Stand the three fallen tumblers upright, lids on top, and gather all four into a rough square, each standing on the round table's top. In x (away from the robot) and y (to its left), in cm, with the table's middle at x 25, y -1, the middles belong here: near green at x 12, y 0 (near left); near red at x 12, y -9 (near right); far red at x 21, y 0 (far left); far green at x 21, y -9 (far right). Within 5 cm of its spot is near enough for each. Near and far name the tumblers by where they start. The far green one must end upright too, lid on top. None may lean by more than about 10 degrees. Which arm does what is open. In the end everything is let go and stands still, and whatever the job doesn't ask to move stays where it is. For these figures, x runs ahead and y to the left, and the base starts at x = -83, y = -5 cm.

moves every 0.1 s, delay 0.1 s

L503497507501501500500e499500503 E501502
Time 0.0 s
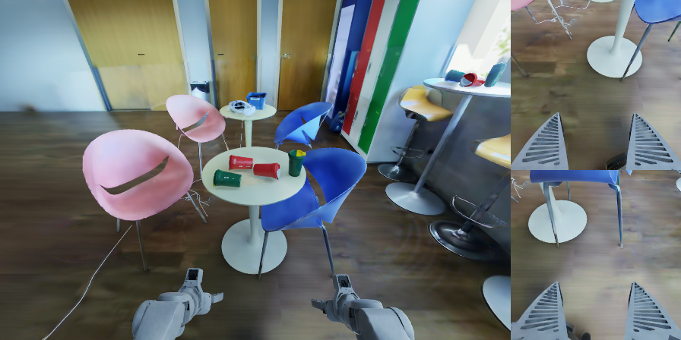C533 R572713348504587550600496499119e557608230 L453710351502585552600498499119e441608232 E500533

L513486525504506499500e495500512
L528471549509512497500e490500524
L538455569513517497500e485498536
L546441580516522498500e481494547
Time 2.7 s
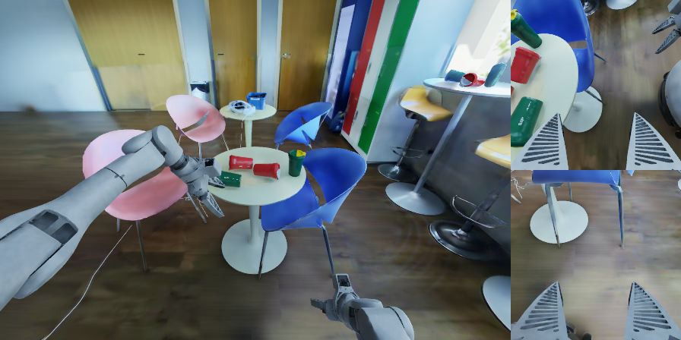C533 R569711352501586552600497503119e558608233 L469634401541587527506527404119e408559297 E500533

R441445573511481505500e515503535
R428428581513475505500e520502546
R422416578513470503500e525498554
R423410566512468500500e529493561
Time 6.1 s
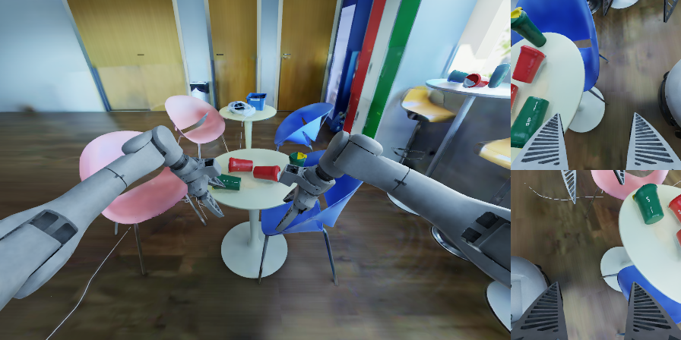C532 R521632386462589525529486595119e592574298 L466632404542587526504527404119e403556301 E500533

B523500500
B523500500
B523500500
B522500500
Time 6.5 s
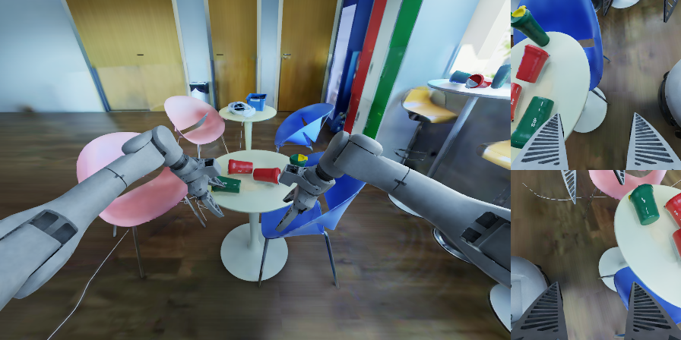C533 R520629387463589525531486594119e590572297 L466629407542587525502527404119e401554305 E500533

B522500500
B522500500
B522500500
B523500500
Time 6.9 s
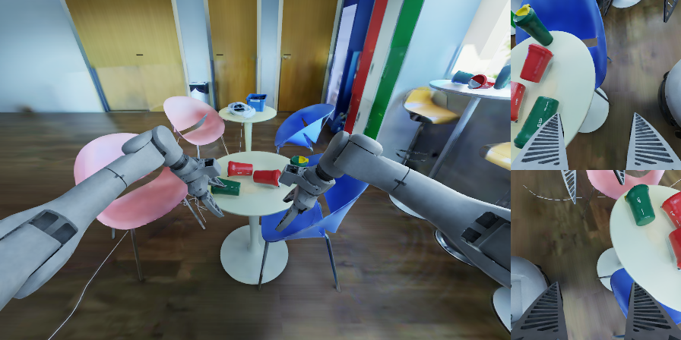C533 R517632384462589524529486595119e589574297 L462632403541587526505527404119e400557299 E500533

B523500500
B523500500
B523500500
B523500500
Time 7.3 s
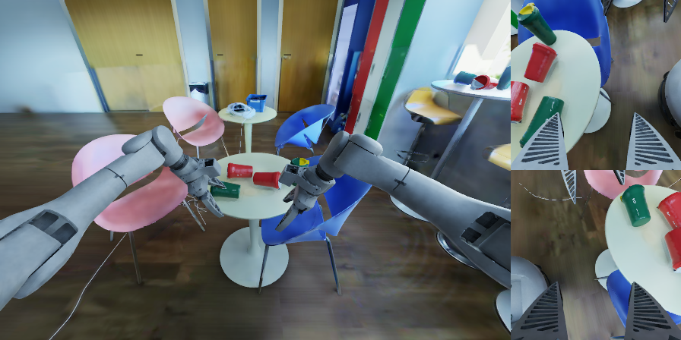C533 R522636386462589524529486595119e594578298 L468636404541587526505527404119e405560301 E500533

B523500500
B523500500
B523500500
B523500500
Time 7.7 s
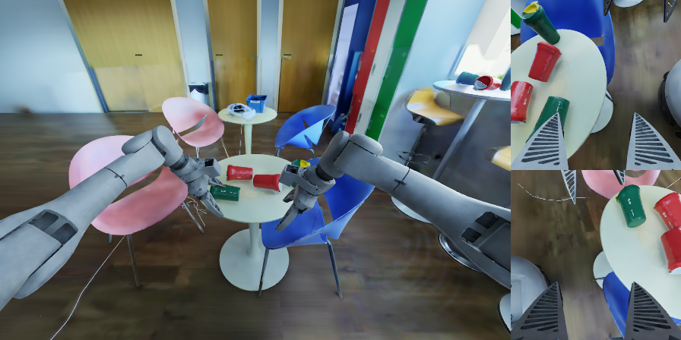C533 R525635383462589524528486595119e597577296 L470635401541587527505527404119e408560298 E500533

B523500500
B523500500
B522500500
B522500500
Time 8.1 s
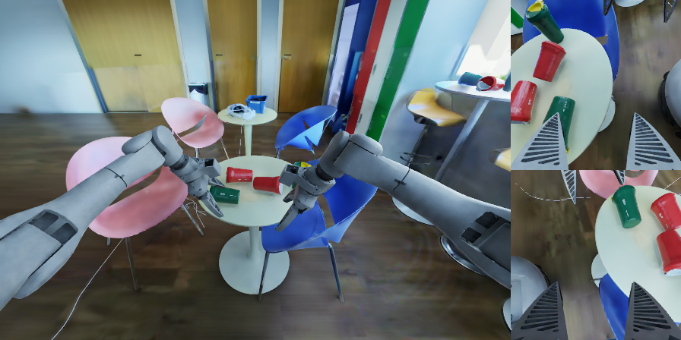C533 R521637385462589524529486595119e593580297 L466638403541587526505527404119e404562299 E500533

B522500500
B523500500
B523500500
B523500500
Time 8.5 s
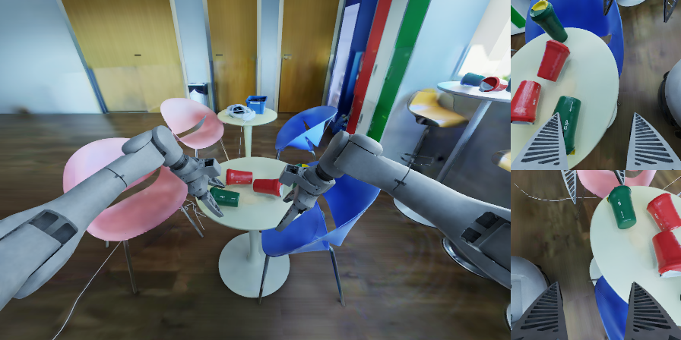C533 R520635383462589524529486595119e591577295 L465635402542587526505527404119e402559298 E500533

B523500500
B523500500
B523500500
B523500500
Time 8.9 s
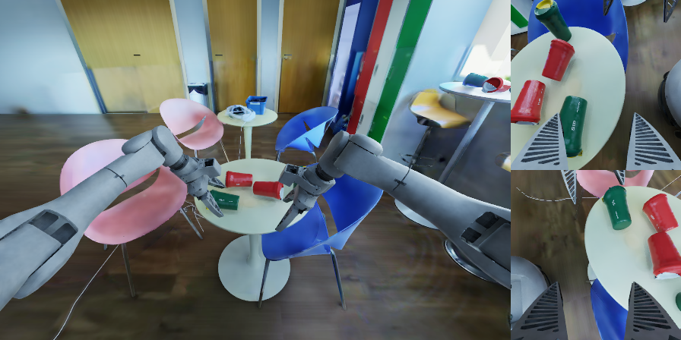C533 R523636384462589524529486595119e595579296 L468637403542587526505527404119e405561300 E500533

B523500500
B522500500
B522500500
B522500500
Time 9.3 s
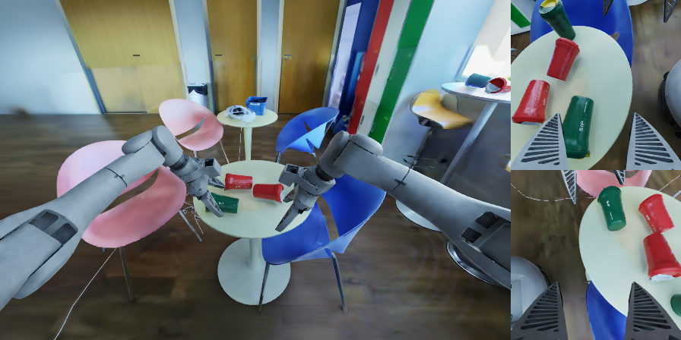C533 R523635386462589524528486595119e596577299 L468635404541587527506527404119e407560300 E500533

B523500500
B523500500
B523500500
B523500500
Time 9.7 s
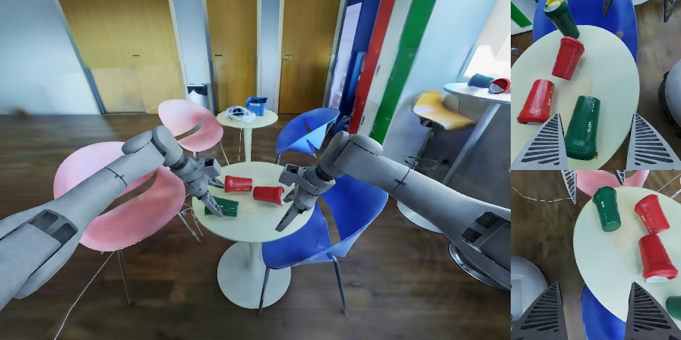C533 R523635384462589524529486595119e595577296 L469635402541587526505527404119e406560299 E500533

B523500500
B523500500
B523500500
B522500500
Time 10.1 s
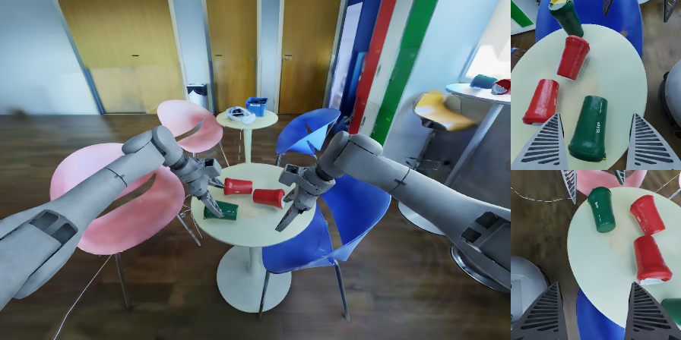C534 R523643384462589525530486595119e594585296 L469643403542587526504527404119e405568300 E500533

B522500500
B522500500
B522500500
B523500500
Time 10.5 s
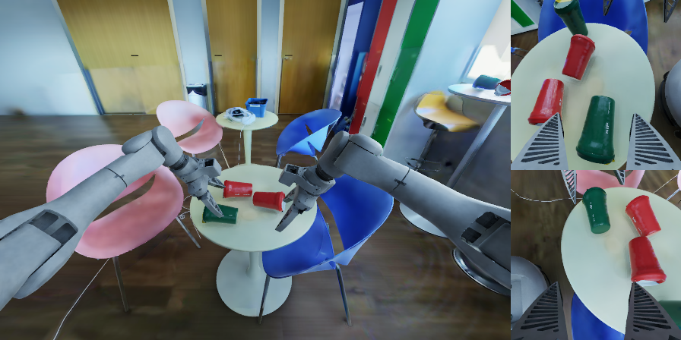C532 R523636386462589524529486595119e594578298 L468636404542587526505527404119e405561301 E500533

B523500500
B523500500
B523500500
B523500500
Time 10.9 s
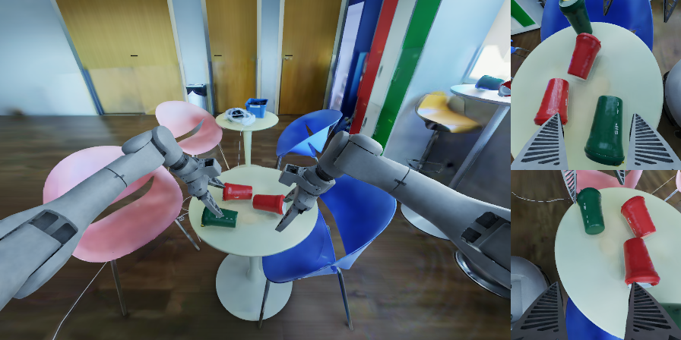C533 R524635385462589524528486595119e596577297 L469635403541587526505527404119e407559299 E500533

B523500500
B523500500
B523500500
B523500500
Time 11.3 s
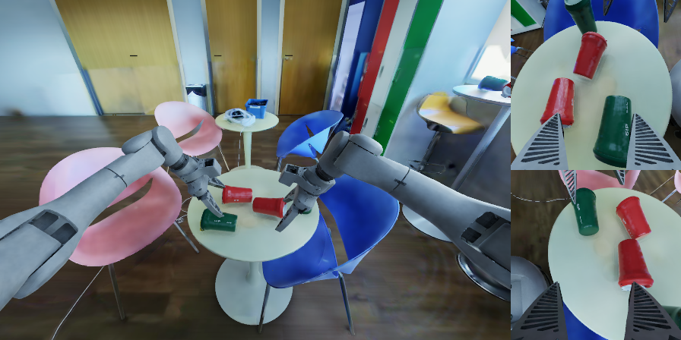C533 R523635385462589524529486595119e595578297 L469636404542587526505527404119e406560300 E500533

B522500500
B522500500
B522500500
B522500500
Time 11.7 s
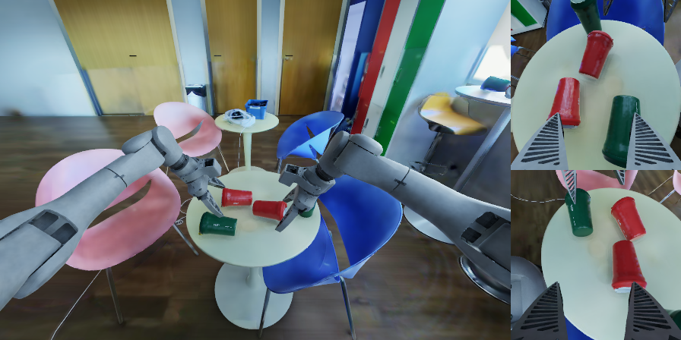C533 R523634385462589524529486595119e594576297 L468634404542587526504527404119e405558301 E500533

B523500500
B523500500
B523500500
B523500500
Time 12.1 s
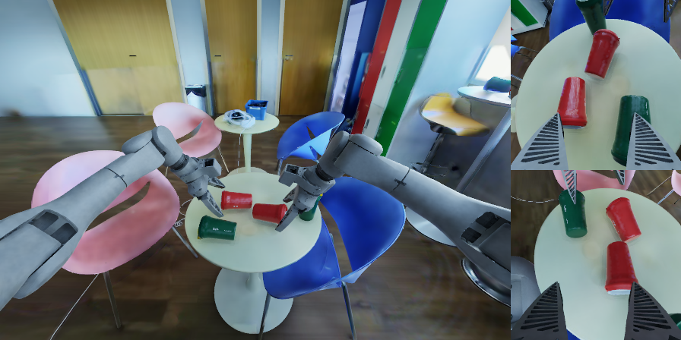C534 R525636384462589524528486595119e597579297 L470636402541587527505527404119e408561299 E500533

B523500500
B523500500
B523500500
B523500500
